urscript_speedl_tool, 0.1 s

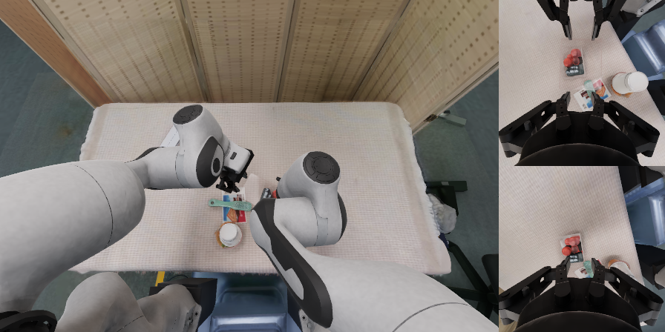R 81 709 187, -13 99 6, -48 -1 -88, 45. L -48 709 255, 28 95 -13, -46 2 -89, 45. Camera 878, -2 92 40, 100 2 0

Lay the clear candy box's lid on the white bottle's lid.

speedl(in_tool([-0.042, 0.140, 0.010, 0.07, 0.02, 0.34]), a=5) # right
rq_move(120) # right
speedl(in_tool([-0.039, 0.087, -0.011, -0.12, -0.01, 0.37]), a=5) # left
rq_move(120) # left
